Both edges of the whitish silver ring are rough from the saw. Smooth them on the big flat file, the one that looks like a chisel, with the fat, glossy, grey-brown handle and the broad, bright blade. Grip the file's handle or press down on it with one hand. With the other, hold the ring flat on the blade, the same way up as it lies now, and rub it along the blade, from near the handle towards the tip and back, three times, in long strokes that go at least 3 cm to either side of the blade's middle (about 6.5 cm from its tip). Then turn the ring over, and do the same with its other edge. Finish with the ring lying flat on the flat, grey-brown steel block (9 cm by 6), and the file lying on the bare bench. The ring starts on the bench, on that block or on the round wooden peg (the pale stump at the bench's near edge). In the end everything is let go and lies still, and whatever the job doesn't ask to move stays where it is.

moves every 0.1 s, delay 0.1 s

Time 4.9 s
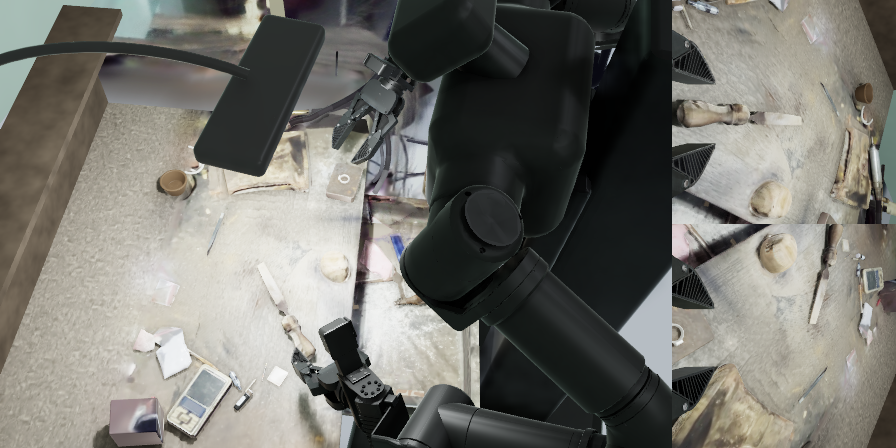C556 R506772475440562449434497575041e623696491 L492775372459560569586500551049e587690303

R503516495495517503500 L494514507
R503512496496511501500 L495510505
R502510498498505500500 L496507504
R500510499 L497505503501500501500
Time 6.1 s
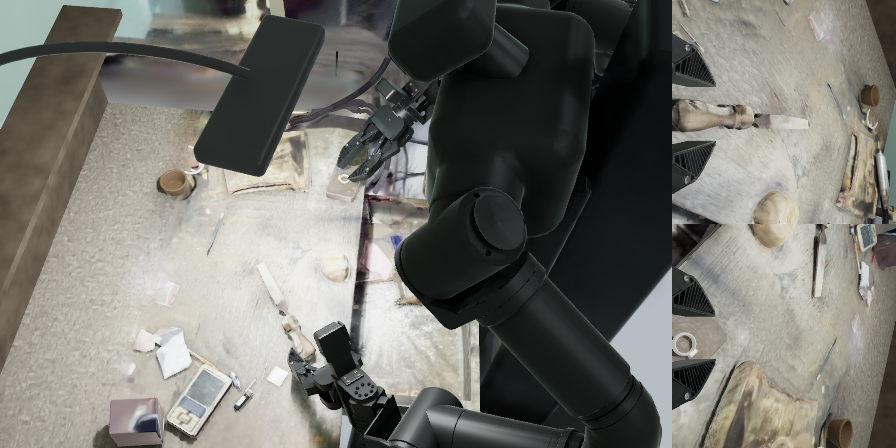C556 R507781474431558457447499585037e625701481 L490782375458558570585500552049e584697305

hold
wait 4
R500503500499501500500 L499502501
R500505500 L499504502
R500506500 L499505502
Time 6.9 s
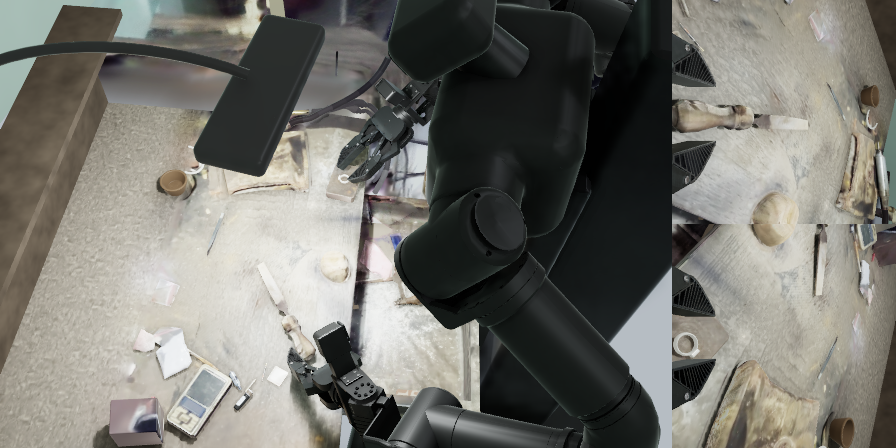C556 R507783474430557457448500585037e625702480 L489782376458558570585500552049e583697305

R500504500 L499504501
R500504500 L499504501
R501505500 L499504501
R501506501 L499505502
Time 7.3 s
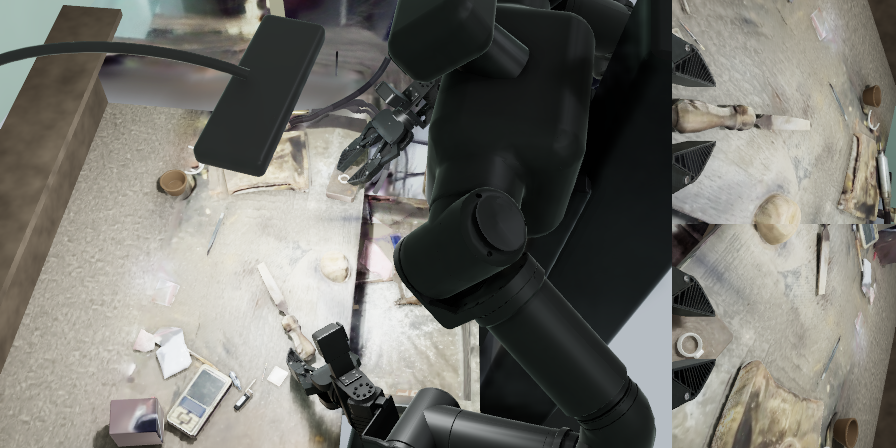C556 R507784474430557457448500585037e624702480 L489784376458558570585500552049e582699306

R500504500 L499503501
R500502500 L500504501
L499505501
R500502500 L499506502
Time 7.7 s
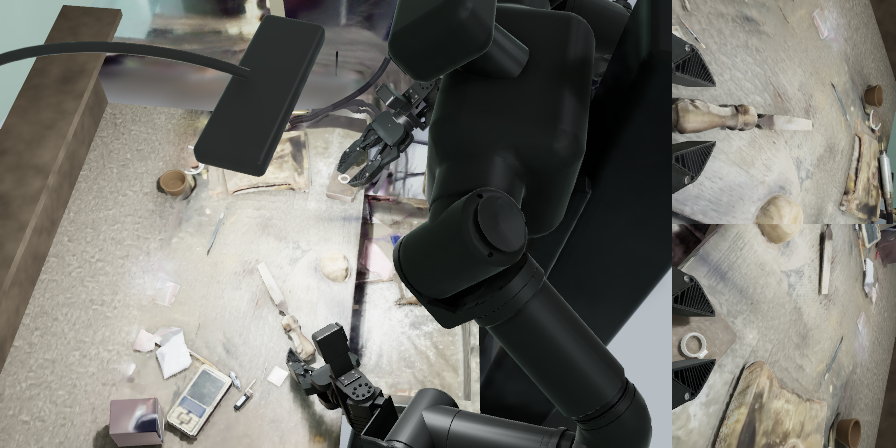C556 R507785474430557457448500585037e624703480 L489785377458558570585500552049e582700306

R500502500 L499505502
R500502500 L499505502
R500502500 L499505501
R500502500 L499505501
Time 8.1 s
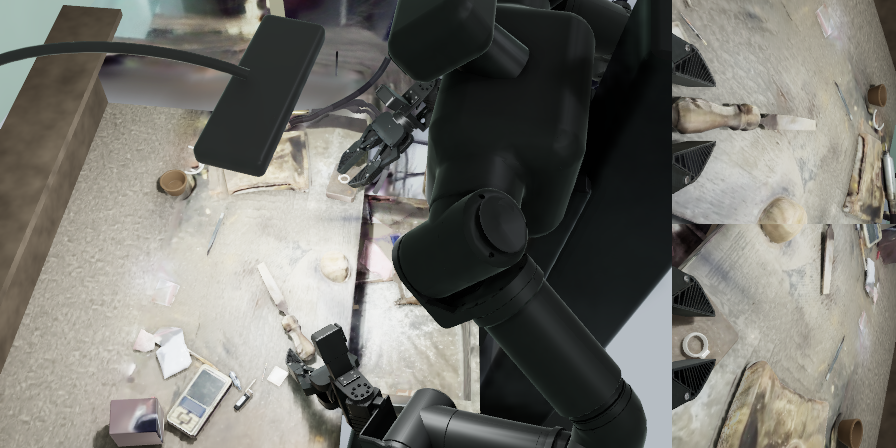C556 R507786474430557457448500585037e624703480 L488788378458558570585500552049e581701307

R500503500 L499506502
R501503500 L499506502
R500500500 L500500500
L500500500
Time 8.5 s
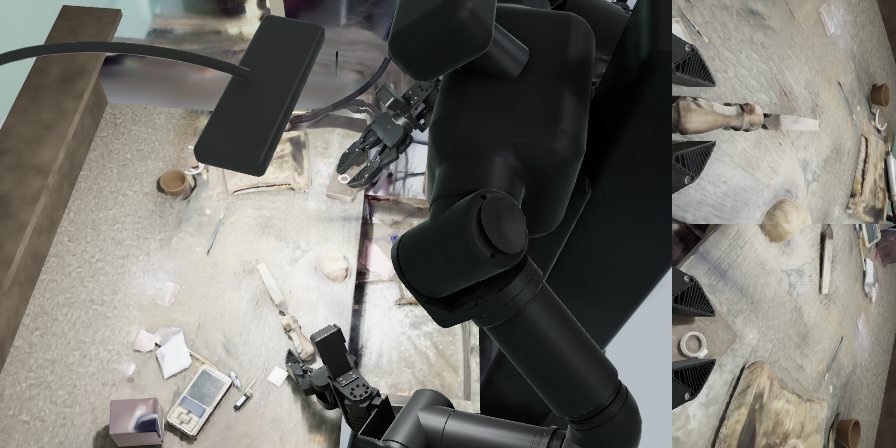C556 R507786474430557457448500585037e623704480 L488789378458558570585500552049e580703307

hold
hold
R500498500
R500497500
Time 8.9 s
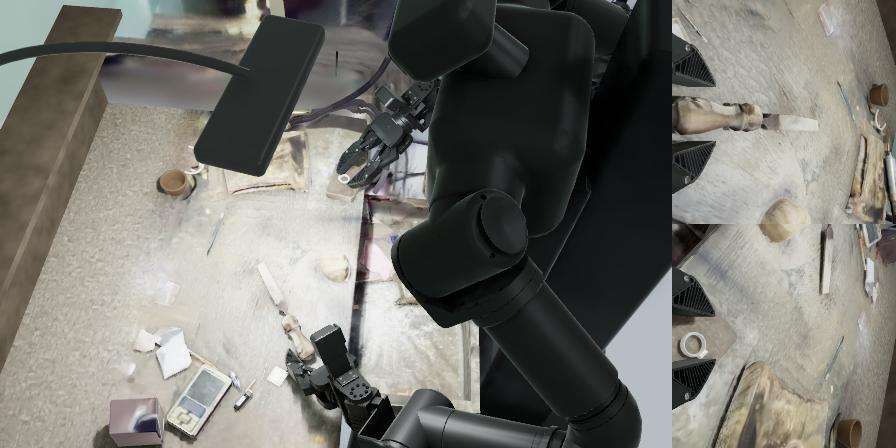C556 R507786473430557457448500585037e624703480 L488789378457558570585500552049e580703307

R500497500
hold
hold
hold
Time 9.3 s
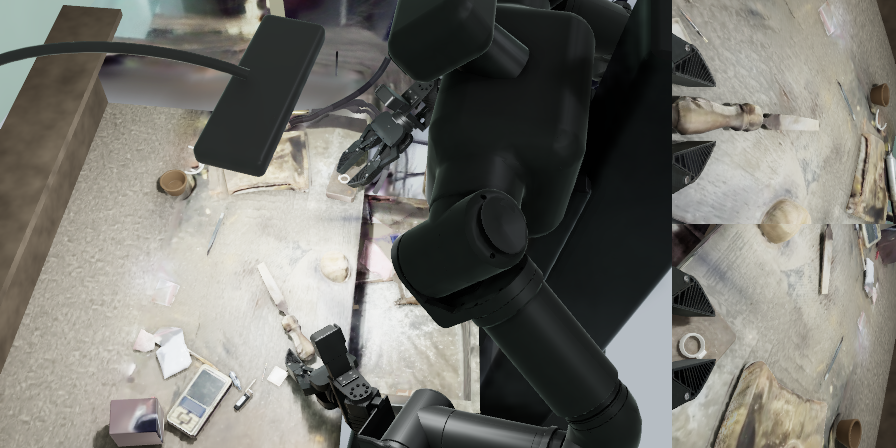C556 R507785473430557457448500585037e624703480 L488789378458558570585500552049e580703307

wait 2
R500500501500500501494 L501500500500499500500
R501500501500500501494 L502501501500498500500
R501501501500500501487 L502501501500499500487
R500500500500500501490 L502500501501499500487
R500500500500500500493 L501500500500500500490
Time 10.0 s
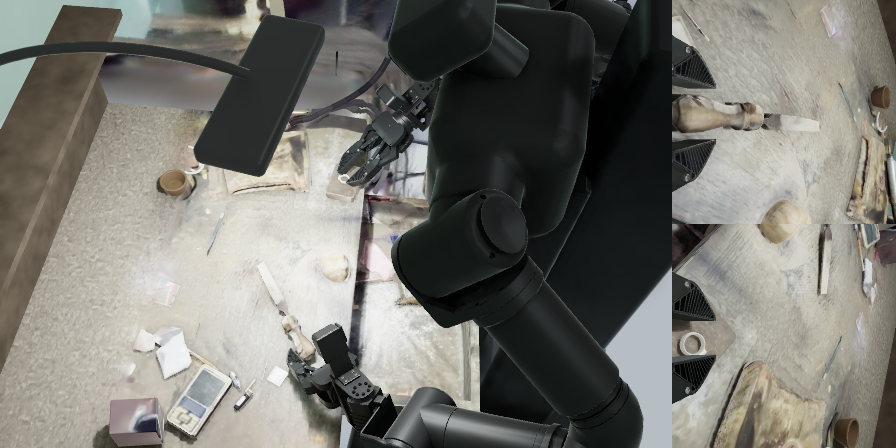C556 R507785474430557457448500585028e624703480 L488790378456558569585500553043e581703308

hold
hold
hold
hold
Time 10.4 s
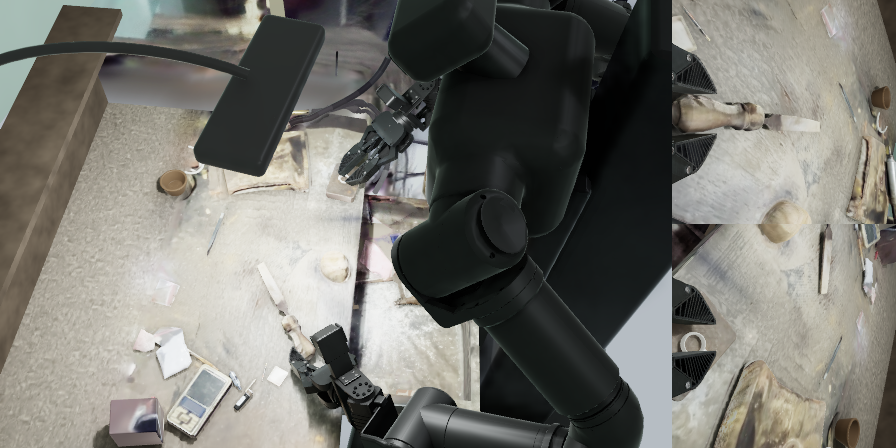C556 R507785474430557457448500585024e624703480 L488790378456558569584500554036e581703308

L500499500500500500495
L500499500500500500495
hold
hold
hold
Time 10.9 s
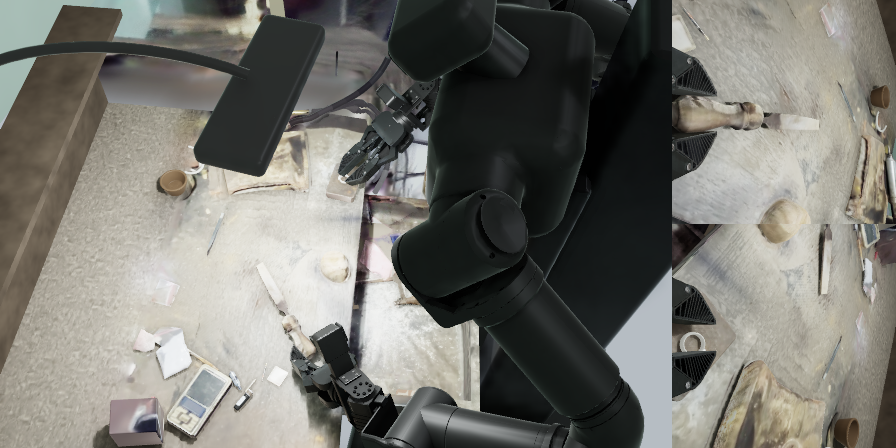C556 R507785474430557457448500585024e624703480 L488789379456558569585500553032e581702308

hold
R500500500500500500476 L500500499500500500467
R500500500500500500476 L500500500500500500467
R500500500500500500480 L500500500500500500468
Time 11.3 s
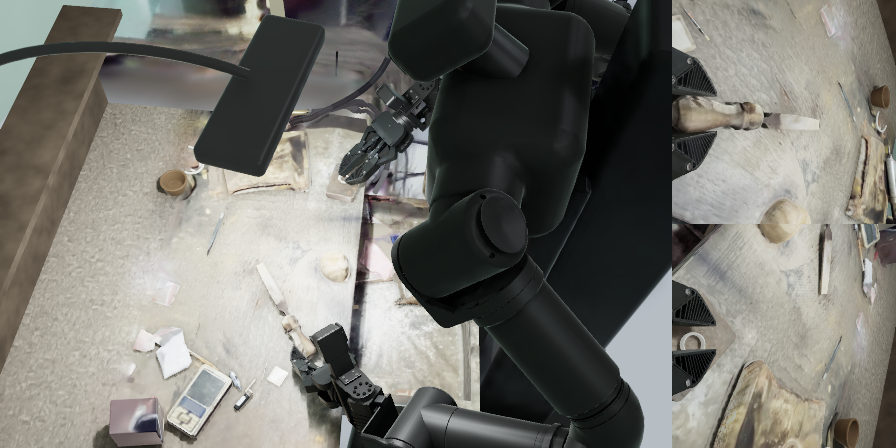C556 R507785474430557457448500585021e624703481 L488789378456558569585500553032e581702308

R500500500500500500480 L500500500
R500500500500500500480
R497490492500493501490
R494479484499486502490
R489478475499484503490
R487485470500484503490
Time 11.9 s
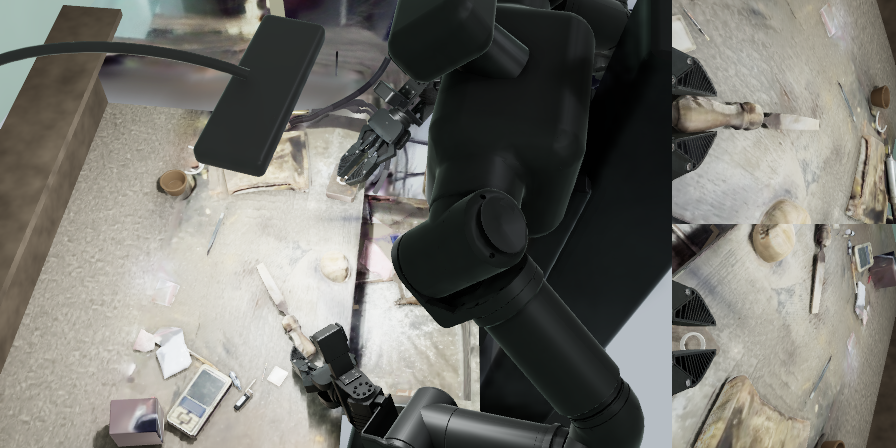C556 R506781469434555448438500578021e622703484 L488789378456558569585500553032e581702308

R490492475500488502490
R489496475500490502490
R488500469499489501490
R487501466499489501490 Le497499495
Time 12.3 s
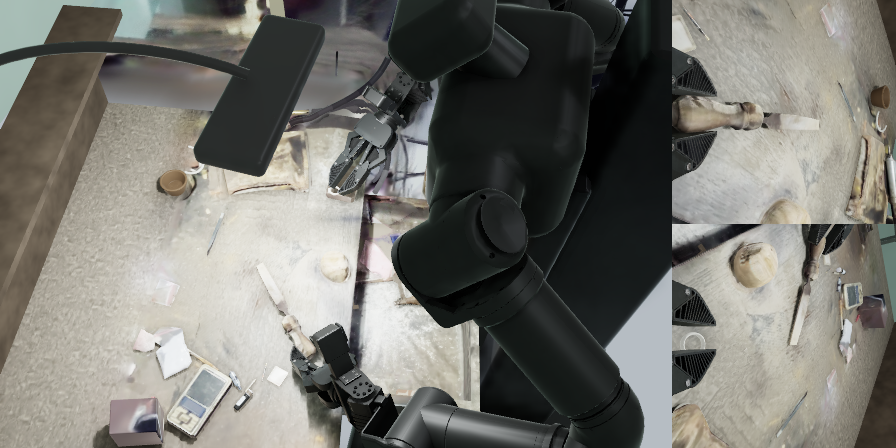C556 R501778456444552436424499565021e616706489 L488789378456558569585500553032e581702308

R486502468500489502490 Le497499495
R486502466499488502490
R486501467499489502490
R486501467500489502490
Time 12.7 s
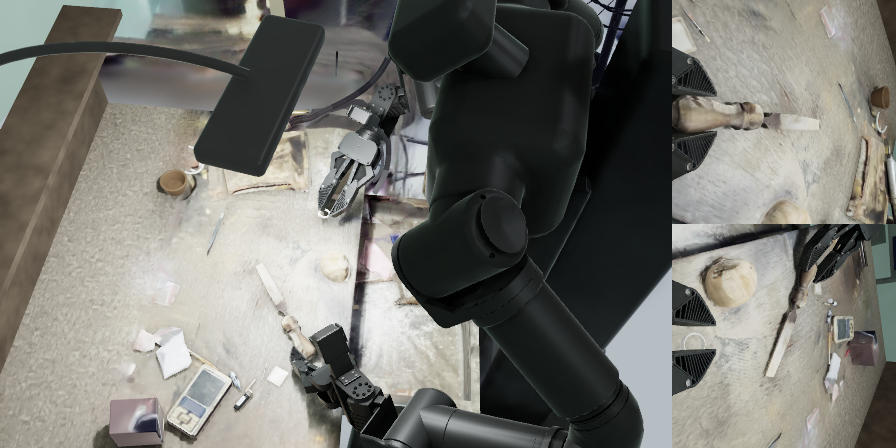C556 R497778444452551428416498554021e608712491 L488789378456558569585500553032e581702307

R486502466500488502490
R486501467499489502490
R485500467499489502490
R486501465499489502490
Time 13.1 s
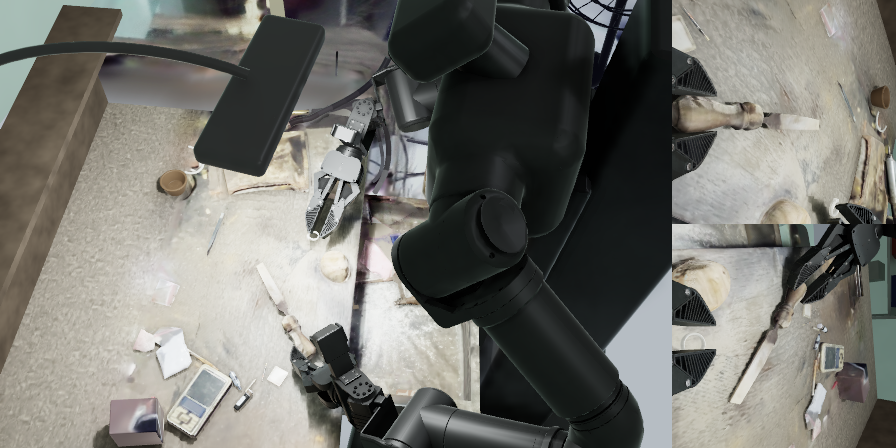C556 R492779431463550421409496540021e597718490 L488789378456558569585500553032e581702307

R485500466499489502490
R486501466499489502490
R485501466499489502490
R486501467499489502490
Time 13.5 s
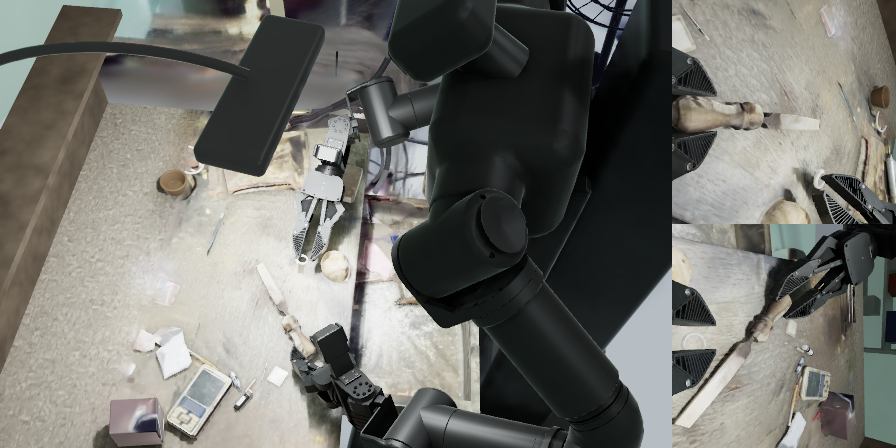C556 R486780416477547415403495524021e584724487 L488789378456558569585500553032e580702307

R487502471499489502490
R489503477500489502490
R491504482500490502490
R493502487500493501490
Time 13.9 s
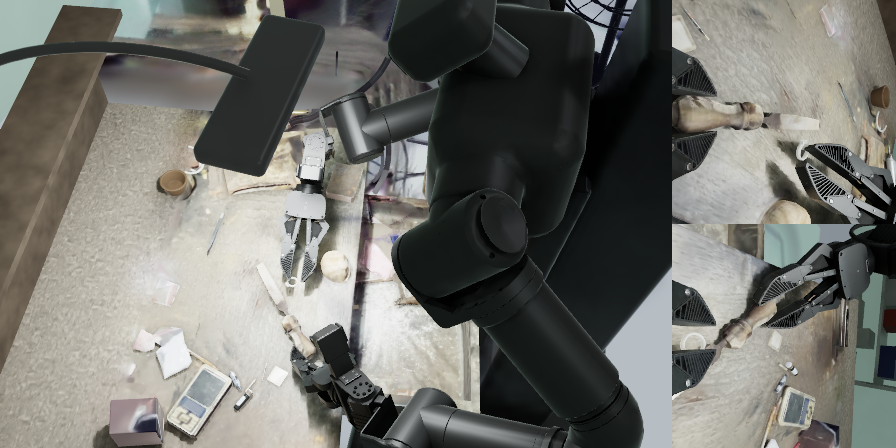C556 R482781406489546412401492509021e572727484 L488789378456558569585500553032e580702307

R495504490500495501490
R496503491500495501490
R497504492500495500490
R497502493500496501490
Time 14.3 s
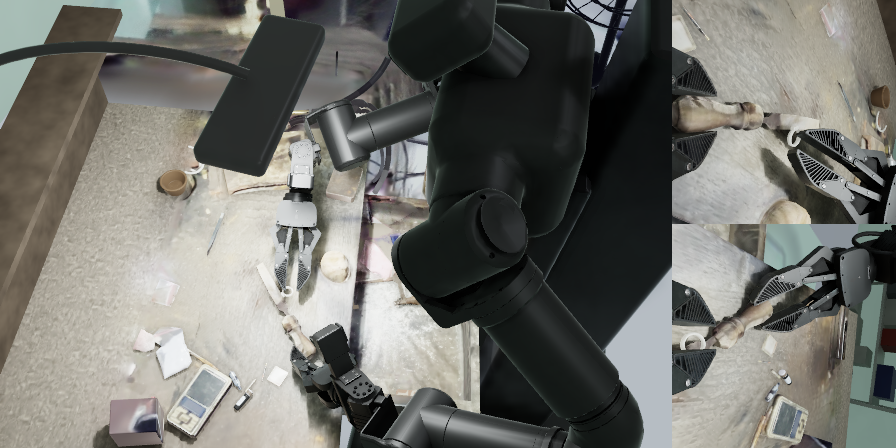C556 R481782403494546411400491502021e566728482 L488789378456558569585500553032e580702307

R497502494500496501490
R498503495500496500490
R497503495500497500490
R498502495500497501490
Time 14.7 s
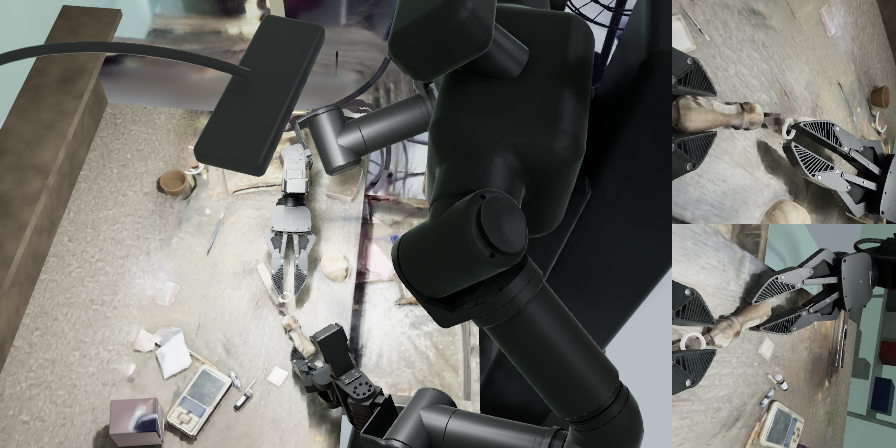C556 R480783401498546411400491497021e561728481 L488789378456558569585500553032e580702307

R499501496e490497505
Re493497506
R501503502
R501502502
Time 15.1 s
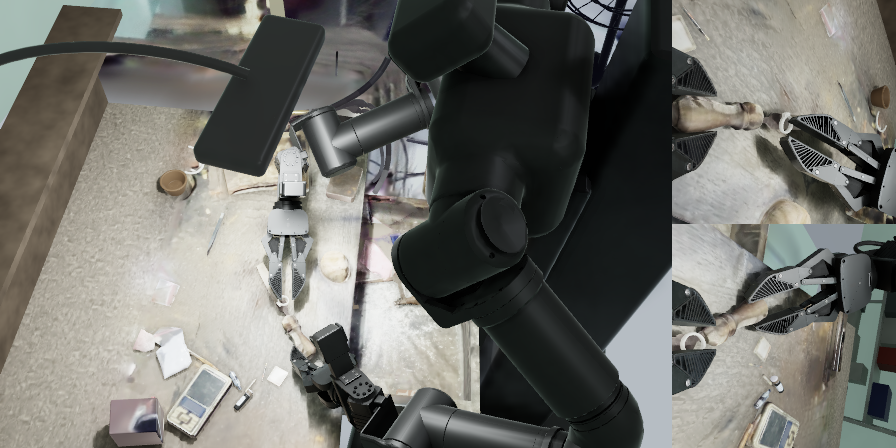C556 R479783399500545411401490495021e558727481 L488789378456558569585500553032e580702307

R500502502
R500501502
hold
hold
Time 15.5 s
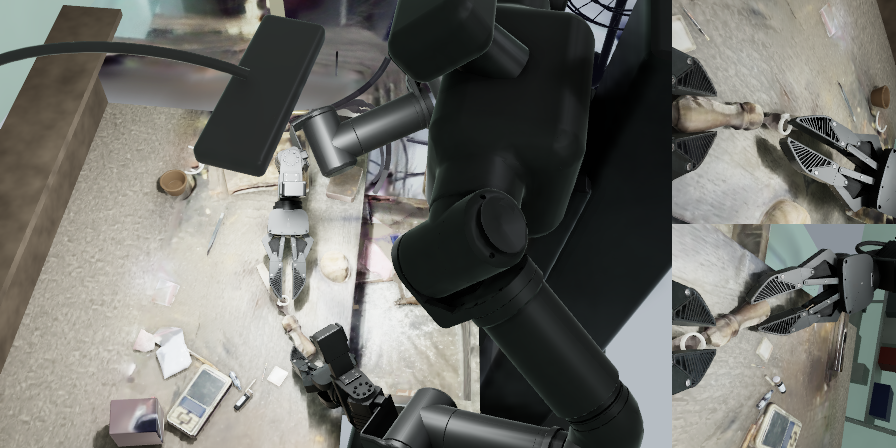C556 R479783400500546411401490495021e558727481 L488789378456558569585500553032e580702307

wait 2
R500503499
R499506498500500499490
R500505498
R500502498
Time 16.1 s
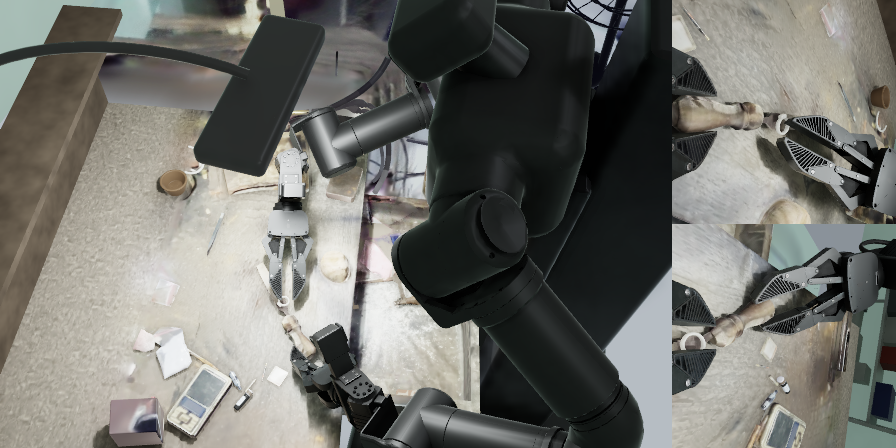C556 R479785400500546411401491495021e557727481 L488789378456558569585500553032e580702307

R500502498
R500503498
R500502498e494498503
R500502498e494497504
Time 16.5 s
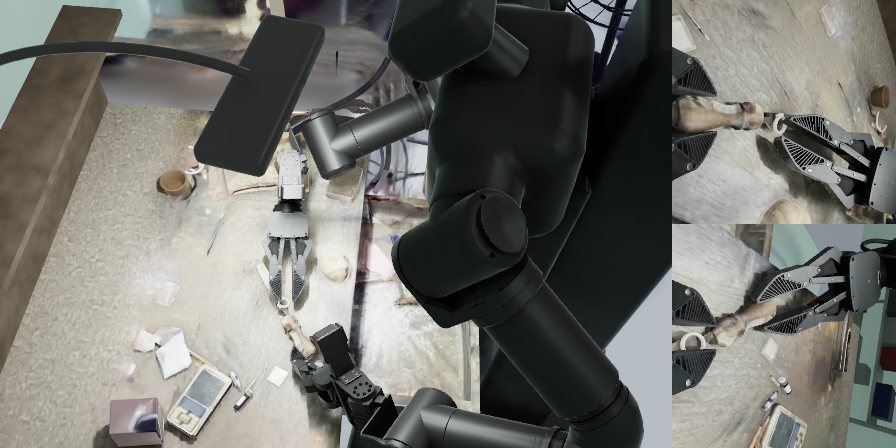C556 R479786399500545411401491495021e556727481 L488789378456558569585500553032e580702307

R500503500
R500504500
R500503500
R500503499
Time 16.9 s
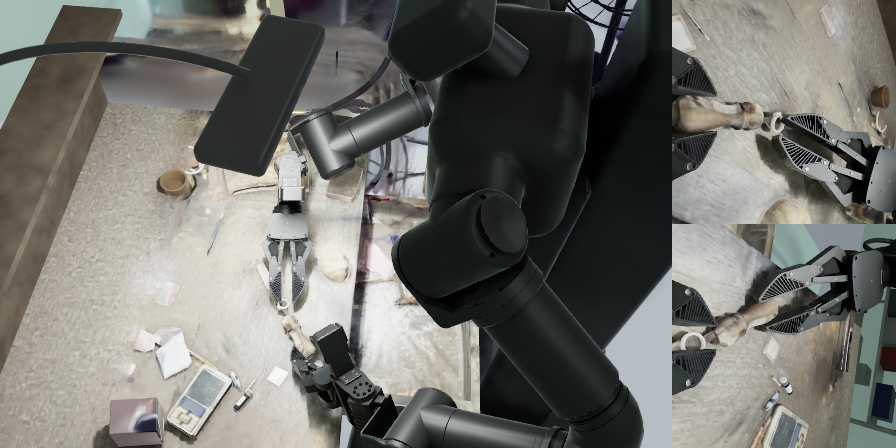C556 R479787399500546411401491495021e555726482 L488789378456558569585500553032e580702307

R500500500
hold
hold
hold
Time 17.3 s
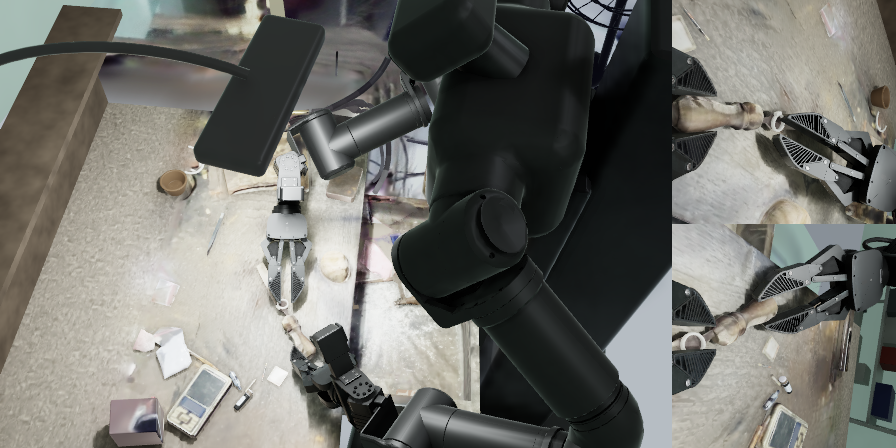C556 R479786399500546411401491495021e555726482 L488789378456558569585500553032e580702307

R500502501
R499504501
R497504506
R494504510
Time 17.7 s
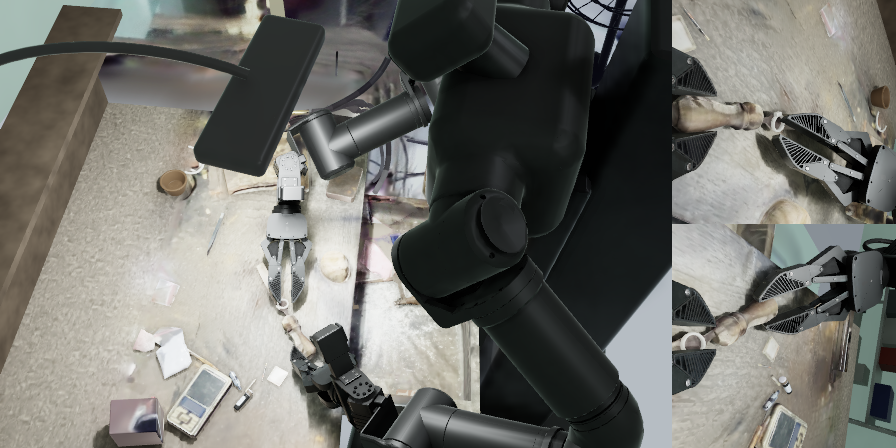C556 R479787400500545411401490495021e555726482 L488789378456558569585500553032e580702307

R492505515
R491505517
R491506518
R491506518
